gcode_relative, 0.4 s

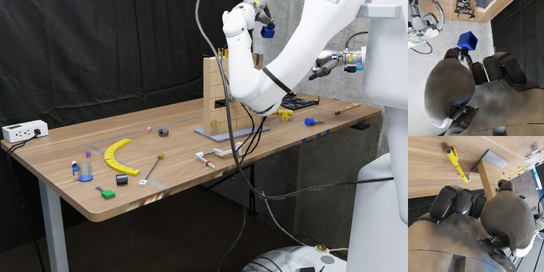R 370 -230 203, 19 60 -78, -98 15 -12, 47, tips -85 -135 225, -82 -192 226, -38 -138 130, -17 -140 127, 0 -149 119. L 435 -79 400, 10 -70 -70, 76 -40 51, 18, tips -52 157 217, -54 184 219, -22 149 125, -2 151 121, 15 158 110. Camera -520 1135 496, 69 -64 -32, -68 -73 0

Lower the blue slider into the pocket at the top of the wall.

T1 G91 G1 X-5.8 Y-20.8 Z-52.2 A-10.9 B3.9 C-1.6 S50.0
T2 G91 G1 X4.7 Y-1.3 Z-10.4 A7.7 B-8.2 C-2.8 S0.0
T2 M100 (index) 0.4 -0.9 -0.2
